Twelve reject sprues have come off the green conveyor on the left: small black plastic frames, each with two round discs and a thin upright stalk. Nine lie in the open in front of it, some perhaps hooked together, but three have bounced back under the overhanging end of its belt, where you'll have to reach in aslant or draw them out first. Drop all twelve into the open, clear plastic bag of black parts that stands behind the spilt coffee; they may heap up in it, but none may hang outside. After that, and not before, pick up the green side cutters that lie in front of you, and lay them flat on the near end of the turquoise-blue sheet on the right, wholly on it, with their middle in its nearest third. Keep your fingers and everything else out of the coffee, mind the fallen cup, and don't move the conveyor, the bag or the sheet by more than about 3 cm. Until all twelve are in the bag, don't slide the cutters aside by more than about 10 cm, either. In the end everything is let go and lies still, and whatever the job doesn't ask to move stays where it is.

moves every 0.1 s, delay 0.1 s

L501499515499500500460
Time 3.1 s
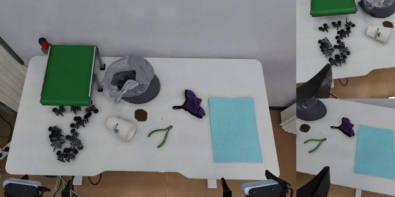C568 R566691263492566575599495515125 L421689263509571570599500487124

L501497530498499500460
L502496541498499500460
L502499546498499500460
L502503546498499500460
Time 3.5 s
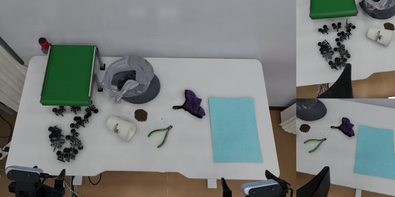C568 R566691263492566575599495515125 L422688272509573568599500487070

L502506546498499500466
L501510545498499500482
L501514544499499500494
L501516543499499500500
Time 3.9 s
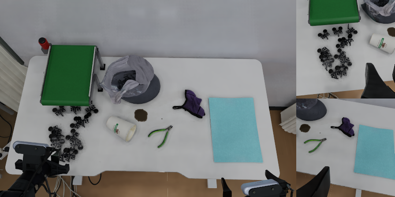C568 R566691263492566575599495515125 L423690286507576565599500489029

L503520541499499500500
L502523540498499500500
L502525538
L501528535499499500500
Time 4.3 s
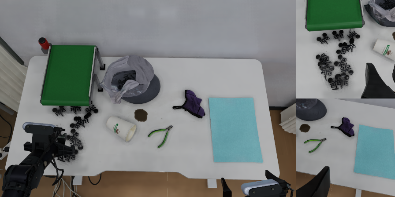C568 R566691263492566575599495515125 L423697299507578562599500490029

L501530533499499500500
L501532531498499500500
L501534528
L501537526498499500500
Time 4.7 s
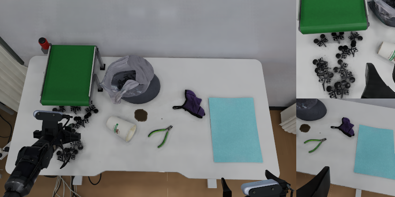C568 R566691263492566575599495515125 L424708310506581558600500490029

L500537524499499500500
L500539520498500500500
L500540517
L500541515499500500500
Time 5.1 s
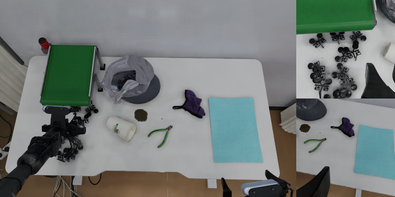C568 R566691263492566575599495515125 L424721317505583556600500491029

L500542511499500500500
L500543508499500500500
L499540505499499500500
L499528503
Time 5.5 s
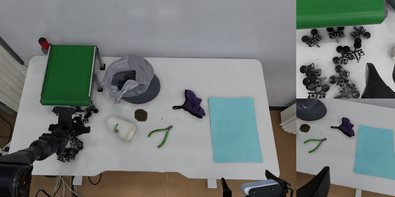C568 R566691263492566575599495515125 L425736320505584553600500491029

L499523501499499500500
L499522499
L498521498
L498518498
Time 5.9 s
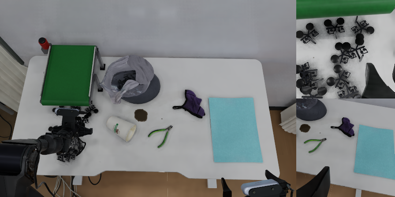C568 R566691263492566575599495515125 L425744321505585552600500491029

L498514498
L499512497499500500500
L499511497
L499511497
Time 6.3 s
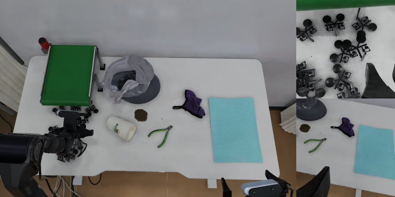C568 R566691263492566575599495515125 L424749320505586552600500491029

L499510499
L499509499
L499506499
L499503499
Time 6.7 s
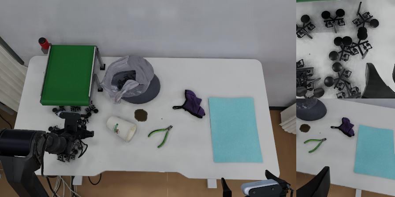C568 R566691263492566575599495515125 L424751320505586551600500491029

L499502499
L499502499
L499502499
hold
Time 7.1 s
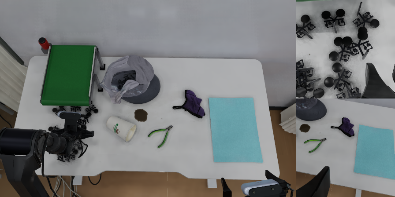C568 R566691263492566575599495515125 L424752320505586551600500492029

hold
hold
hold
L497511509499499500500
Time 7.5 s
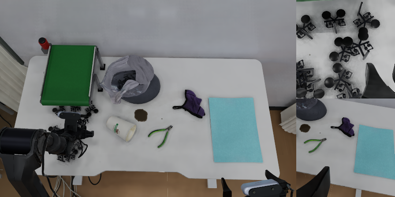C568 R566691263492566575599495515125 L424752320505586552600500492029

L495522519499497501500
L496517520
L498514520
L498514519
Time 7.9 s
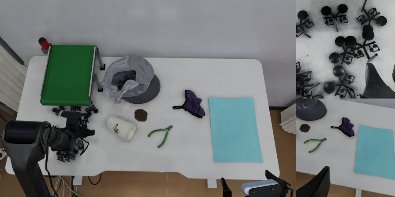C568 R566691263492566575599495515125 L423758323503587549600500493029

L499513517
L499509515
L499504512502499500486
L499500509502499500486
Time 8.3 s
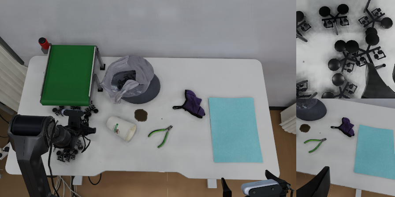C568 R566691263492566575599495515125 L423763326503587549600500493025

L499498508502499500493
L499498507
L499498507
L499497507
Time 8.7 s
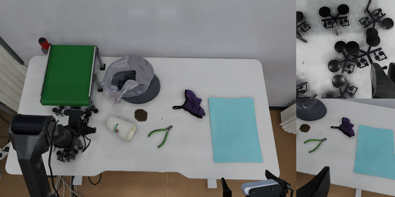C568 R566691263492566575599495515125 L423764326503587549600500493016

L499498506501499500484
L499499504501499500484
hold
hold
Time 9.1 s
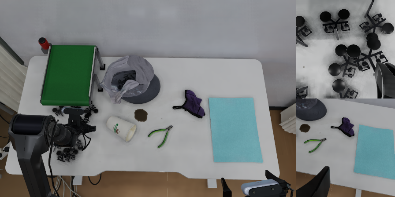C568 R566691263492566575599495515125 L423763328503586551600500493004

hold
L500488494
L500477487499500500497
L500462485497500500497
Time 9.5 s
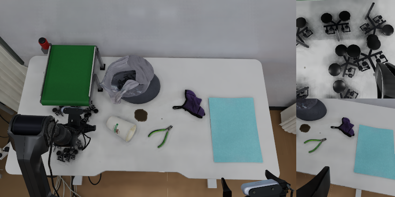C568 R566691263492566575599495515125 L423761328503585552600500494004

L500454484494500500497
L500469486494500500497
L500486489495500500497
L500498490496500500497
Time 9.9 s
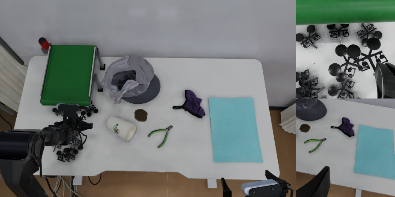C568 R566691263492566575599495515125 L423748326503587550600500494004

L500500492
L500500494
L500500494
L500501494
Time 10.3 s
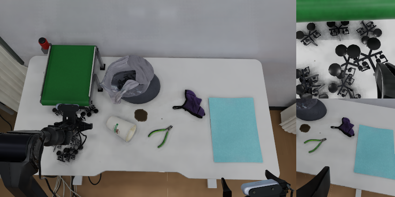C568 R566691263492566575599495515125 L423748325503587548600500494004

L500501496
L500501498
hold
hold
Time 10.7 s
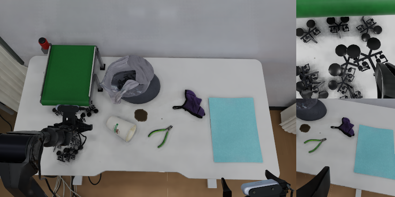C568 R566691263492566575599495515125 L423748324503588547600500494004

hold
L507479499501503500497
L514459499502505500497
L523451509502508500497
L531454519501510499497
L532463529501509499497
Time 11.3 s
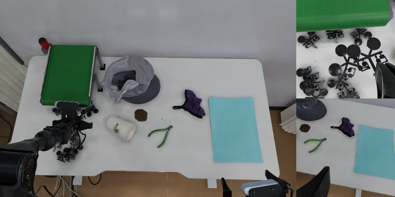C568 R566691263492566575599495515125 L427736325505587549599500489004

L531469533502508499497
L528475532502507499497
L528479534503507500497
L528484535502506500497
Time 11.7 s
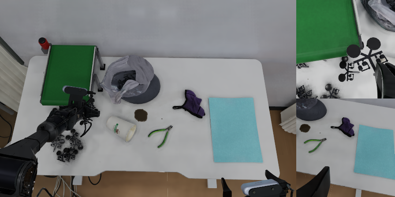C568 R566691263492566575599495515125 L436726335511586550598499481004

L527488534501506500497
L527490535501506500497
L528492536501506500497
L528493536501505500497
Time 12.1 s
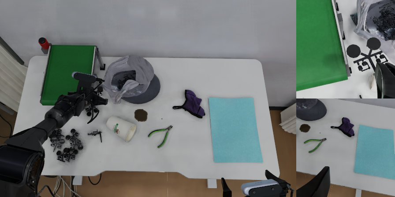C568 R566691263492566575599495515125 L445722346514585550597499476004

L529497536501505500497
L529500537502504500497
L528502536502504500497
L527509535502504499497
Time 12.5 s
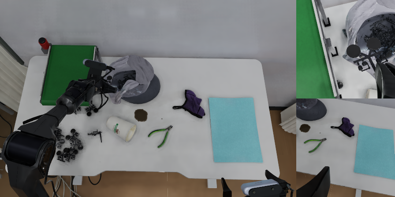C568 R566691263492566575599495515125 L453721357517585550596498471004

L526515534502504500497
L525518532502504500497
L522526525501503500497
L519533520
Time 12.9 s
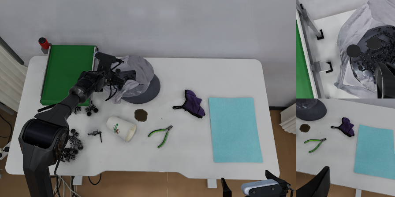C568 R566691263492566575599495515125 L461727367519584551595498468004

L515531515
L510538509
L506546503498501500497
L506533505
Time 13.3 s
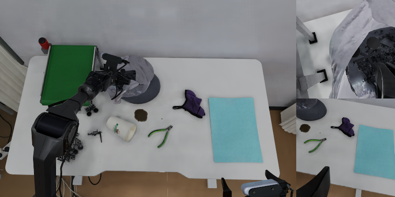C568 R566691263492566575599495515125 L464738371519585549594498467004

L505519507504501499497
L505507507504501499525
L504504505503500500525
L503504502501501500517
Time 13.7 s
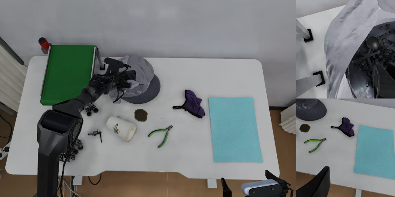C568 R566691263492566575599495515125 L465744371520584550594498467018

L503502503
L504502503
L503501503
L503500503
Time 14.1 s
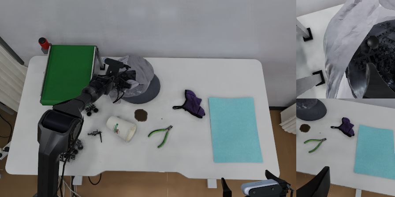C568 R566691263492566575599495515125 L465745371519585550594498466027

L503482503
L503466503
L502454502
L502447501
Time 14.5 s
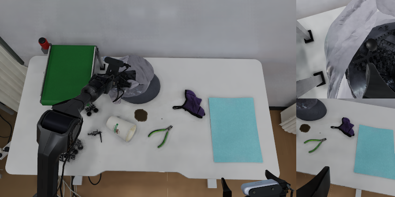C568 R566691263492566575599495515125 L465741372520584551594498466027

L501463500
L501480498
L501493497
L501497497
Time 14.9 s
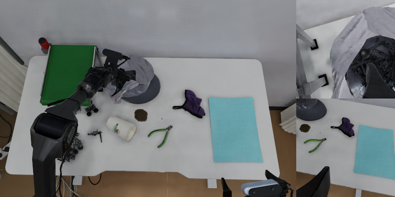C568 R566691263492566575599495515125 L465730373520583552594498466027

L501496498
L501496498
L500496499
L500496500
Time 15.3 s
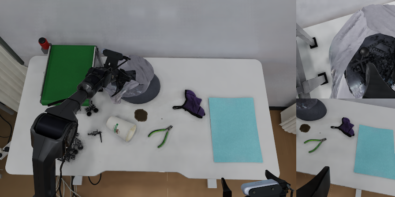C568 R566691263492566575599495515125 L465730372520584550594498466027

L500497500
hold
hold
hold
